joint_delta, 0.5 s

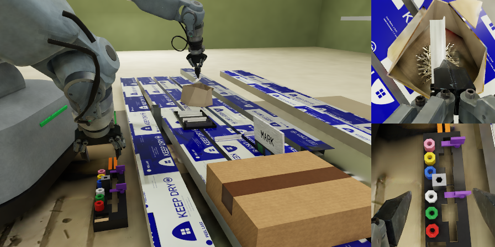R joints -28 28 -61 107 9 -9 -33, 185 -108 138, -13 54 -83, 97 23 0, 64. L joints 33 -27 14 -69 -136 10 -65, 448 622 194, 10 33 -94, 95 -30 0, 0. Camera 379 -722 448, 1 94 -34, 100 -1 0

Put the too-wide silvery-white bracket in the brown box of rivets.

R500500500500500500500499 L501466509554520499531499
